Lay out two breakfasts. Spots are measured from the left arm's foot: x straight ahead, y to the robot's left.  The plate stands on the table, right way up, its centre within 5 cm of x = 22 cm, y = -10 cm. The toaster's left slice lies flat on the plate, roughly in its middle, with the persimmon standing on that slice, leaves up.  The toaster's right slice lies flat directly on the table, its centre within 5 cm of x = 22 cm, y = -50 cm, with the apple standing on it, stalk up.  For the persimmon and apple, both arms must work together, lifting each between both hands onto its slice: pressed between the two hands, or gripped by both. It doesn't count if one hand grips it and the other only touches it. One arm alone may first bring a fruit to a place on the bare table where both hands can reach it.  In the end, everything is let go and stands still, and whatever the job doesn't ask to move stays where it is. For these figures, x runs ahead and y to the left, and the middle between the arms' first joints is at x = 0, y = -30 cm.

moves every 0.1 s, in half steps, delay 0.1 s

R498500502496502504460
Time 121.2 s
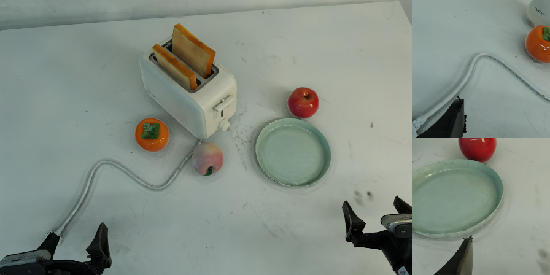C563 R582664300490543590600504509100 L443657283505541591594469509100

R498502504489506509460
R493502507480510516460
R491498513476514522464
R488494519474516526477
R488496521473518528491
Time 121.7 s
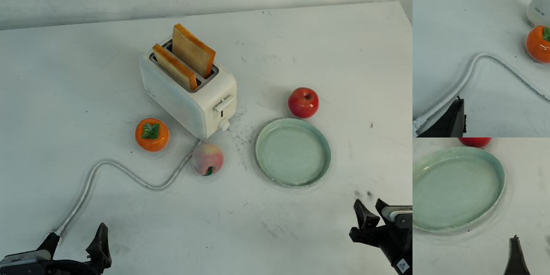C563 R581667300490554584599514502036 L443657283505541591594469509100

R488498523473520528500
R488500525473522528500
R487502527471520527500
R485502527471518527500
R485504529472516525500
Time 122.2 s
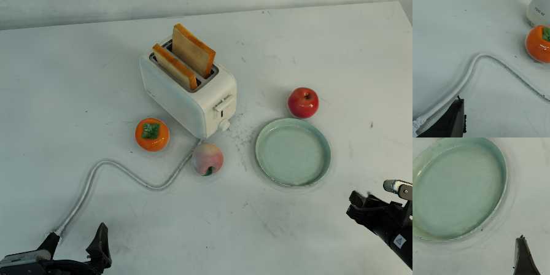C563 R578668304489569572593532484031 L443657283505541591594469509100

R485508529469516529500
R485514527469516529500
R485514527469516529500
R485514527469514531500
R487514529469514531500
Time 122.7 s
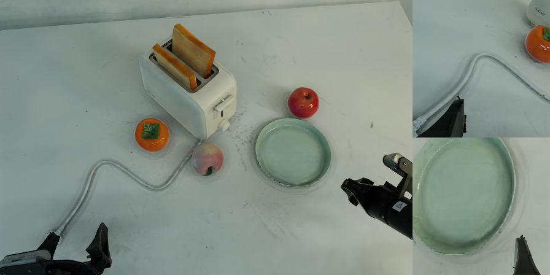C563 R575670309482580557582544464031 L443657283505541591594469509100

R487514527471512529500
R488512523476510526500
R490512519480508522500
R493508511487504515500
R495508510489504513500
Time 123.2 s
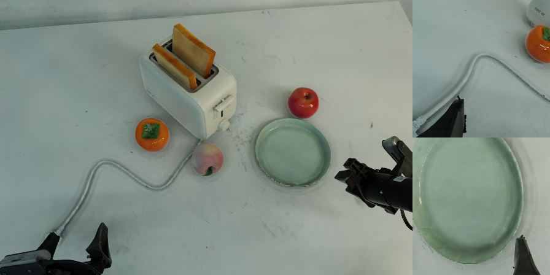C563 R573674314471585544570550449031 L443657283505541591594469509100

R495508512489504515500
R495508514486504517500
R493508515486504519500
R493506509489502513500
R496502504493500507500
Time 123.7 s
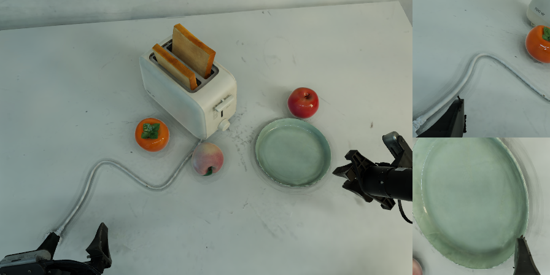C563 R573675316465585539562552442031 L443657283505541591594469509100

hold
hold
hold
R493512505498500502492
R489522509500500502492
